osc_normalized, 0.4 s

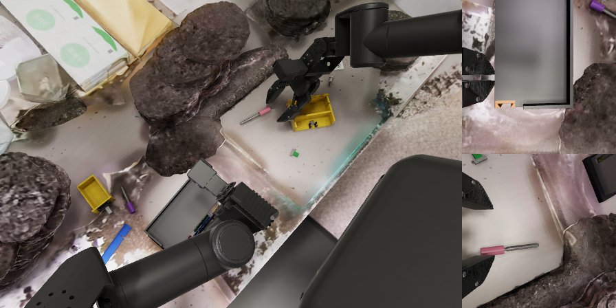R 387 -328 53, 13 48 -87, 94 -34 -5, 61. L 289 -23 89, 25 2 -97, 9 -100 0, 8. Camera 178 68 946, 22 -23 -95, -72 -69 0

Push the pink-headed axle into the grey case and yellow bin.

[0.068, -0.062, -0.019, -0.059, -0.025, 0.058, -0.12, 0.000, 0.000, 0.000, 0.000, 0.000, 0.000, 1.00]
